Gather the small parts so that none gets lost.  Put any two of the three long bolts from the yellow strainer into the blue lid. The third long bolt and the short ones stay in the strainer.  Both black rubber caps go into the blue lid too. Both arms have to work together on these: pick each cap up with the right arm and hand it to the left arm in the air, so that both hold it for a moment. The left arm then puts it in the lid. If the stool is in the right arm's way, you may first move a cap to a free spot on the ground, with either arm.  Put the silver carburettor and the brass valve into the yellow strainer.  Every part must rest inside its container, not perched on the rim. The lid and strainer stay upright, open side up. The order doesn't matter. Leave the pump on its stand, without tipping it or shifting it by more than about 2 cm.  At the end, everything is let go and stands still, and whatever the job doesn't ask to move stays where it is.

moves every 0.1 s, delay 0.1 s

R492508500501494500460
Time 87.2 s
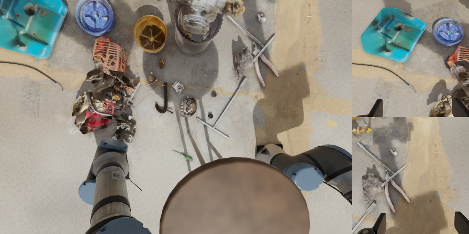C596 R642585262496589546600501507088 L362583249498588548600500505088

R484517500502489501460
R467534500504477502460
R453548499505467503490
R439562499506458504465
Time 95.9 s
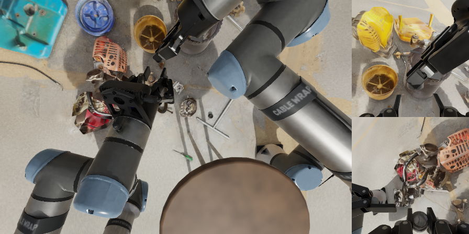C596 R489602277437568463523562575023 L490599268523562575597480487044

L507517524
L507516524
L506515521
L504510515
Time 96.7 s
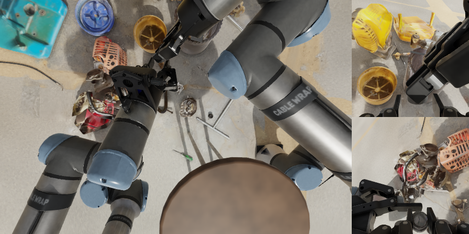C596 R489602277437568463523562575022 L492605275523562575597480487044

hold
L500500501500500499464
L500500501500500499477
L500500501500500500477
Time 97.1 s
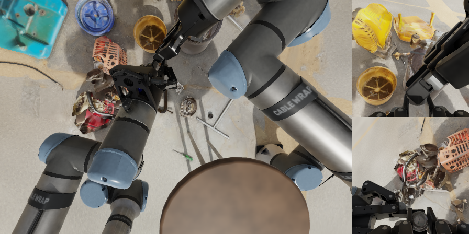C596 R490602277437568463523562575022 L492605275523562575597480487023

L500500500500500500477
hold
hold
R500500499500499500522
R500500499500499500522
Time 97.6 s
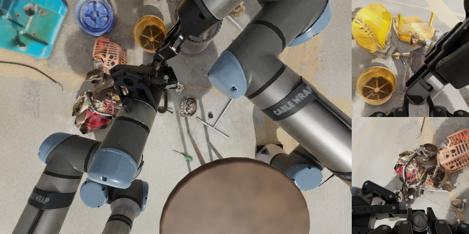C596 R490602277437568463523562575022 L492605275523562575597480487023

R500500499500499500522
R500500499500500500522
R506492503500500500521
R513485508500500500505
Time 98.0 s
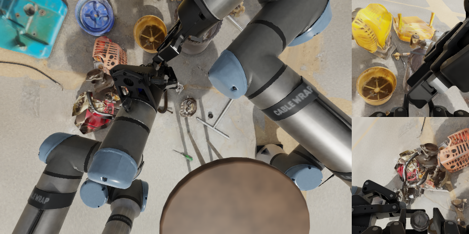C596 R490602277437568463523562575042 L492605275523562575597480487023

R532474513501498501500 L495494493
R548465518503496502500 L490488486
R562484507507487504500 L475499501500504501490
R571505494512479505495 L462512518500508503490
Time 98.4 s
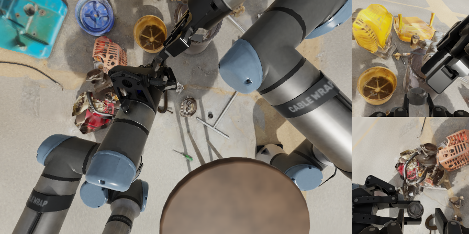C596 R496597279437568463521561576044 L491604274523562575597480487023

R571532478515472507495 L451528539499511504490
R569554466518467507500 L444540554499513505490
R566567458519465509490 L439547564499514505490
R564575454519464510500 L437551568499515505490
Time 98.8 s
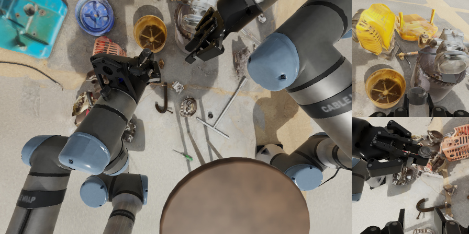C596 R512602276442570458501552585041 L481609282527563573596483480023

R563579451518463511500 L435553571499515505490
R562580451518463512500 L435553572500515505490
R561581450517463514504 L435553573500515505490
R561581450516463515506 L435553573500515505490
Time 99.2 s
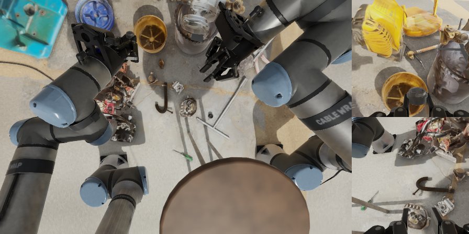C596 R527620264450572453470537588034 L466621299533565568594487468023

R561581450514463517506 L435554573500516505490
R561581450513463518506 L435554573500516506490
R561581449512463518500 L435555572500516506490
R560581449512463519500 L435555572500515506490
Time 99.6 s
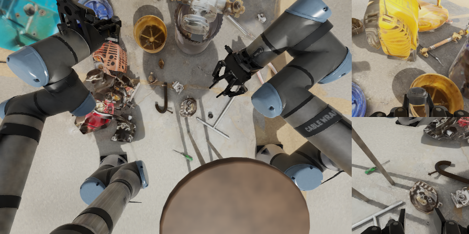C596 R542640253456572447440521578040 L450634316538567564589491456023

R548581449510468517500 L435555572501515505490
R536580449508473514500 L435555573501515505490
R519569455505481510500 L435557572501515505490
R506559461503488506500 L436559571501515505490
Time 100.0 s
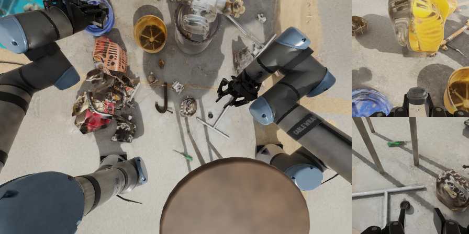C596 R554659241461571441420504559040 L435647334543569559583495445023

R500541473502493503500 L445566561500513505490
R498526483501497501500 L454572550500511504490
R499514490 L469571534500507503490
R500507495 L481567520500505501490
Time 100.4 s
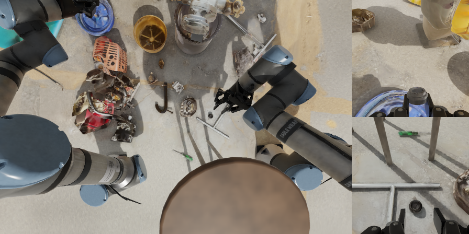C596 R554670233463571440415500553040 L422662349546570554577499436023

R500504497 L490555511
R500503499 L495543505
L497529502
L498518501
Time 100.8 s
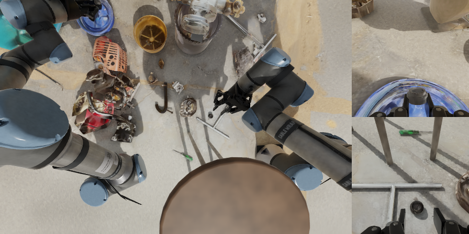C596 R554671232463571440415500553040 L418676353547571552575499433023

L499510500
L499505500
L499502500
hold
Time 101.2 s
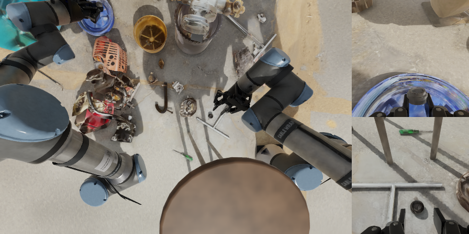C596 R554672232463571440415500553040 L418679353548571552574500433023

hold
hold
hold
R496508495 L500500499500499500516
R493517489 L500500499500499500516
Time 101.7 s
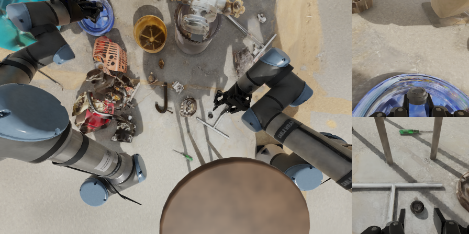C596 R554672232463571440415500553040 L418679353548570553574500433023

R489527482 L500500499500499500516
R486534477 L500500499499500500516
R486533477 L500500499499500500516
R487530478 L501499499
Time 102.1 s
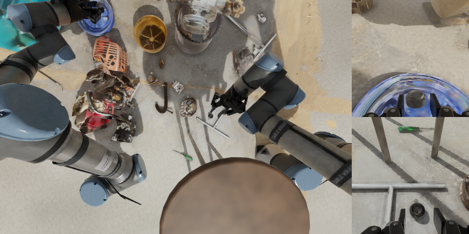C596 R552677229463571440415500553040 L418679353547570553575500433038

R491521483
R495514489
R497507493500500501460
R499504496500500501460
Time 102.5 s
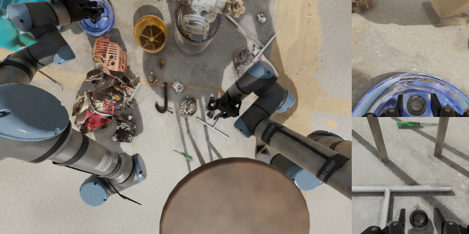C596 R550683225463571440415500553040 L418679353547570553575500433039

R499502498500500500460
hold
R500500499499500500470
R500500499499500500478
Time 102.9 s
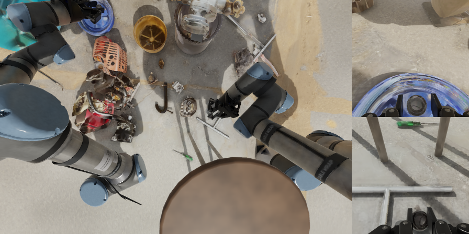C596 R549683224463571440415500553022 L418679353547570553575500433039

R500500499500500500478
R501500500500500500478
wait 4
R502490504 L498488496
R504480507 L495478492
R502462515499502499490 L496458482500499500500
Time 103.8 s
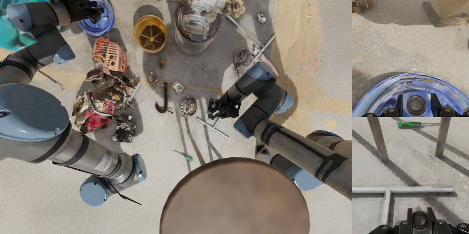C596 R550683224463571440415500553022 L418679353548571552575499433039

R499445523498505498490 L497441473500497500500
R486435531496512494490 L512432460500494499505
R474428538495518491490 L525429449500492497505
R459427543493525487490 L539431439500489496505
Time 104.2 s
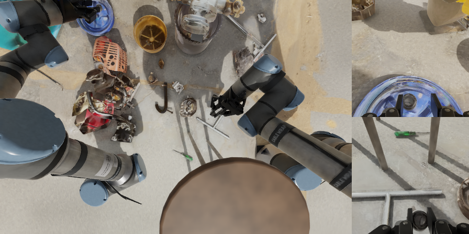C596 R549672229462571440417503556022 L418668347547571553576499435039

R449426546491530485490 L549433433500488496505
R442427547490533484490 L556436429500487495500
R438427548489534483490 L559437428500486495500
R436428548488535484490 L560438427500486495500
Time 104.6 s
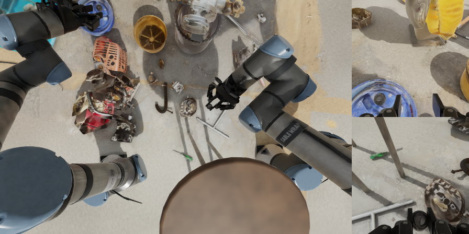C596 R538655240457572445434516573022 L428652332544569557582496443044

R435428548487535484490 L561438426500486495500
R435429548485535486490 L561439426500486495500
R434429548484535487490 L561439426500486495500
R434429548483535488490 L561439425501486495500
